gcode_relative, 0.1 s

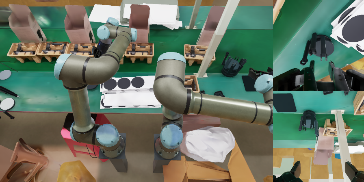R 290 -606 424, 85 1 -53, -1 100 -1, 88. L 524 308 182, -37 44 -82, -76 -65 0, 31. Camera -328 -13 1217, 52 3 -86, 3 -100 -2

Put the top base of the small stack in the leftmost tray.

T2 G91 G1 X0.5 Y1.1 Z0.0 A0.0 B0.0 C0.0 S31.2
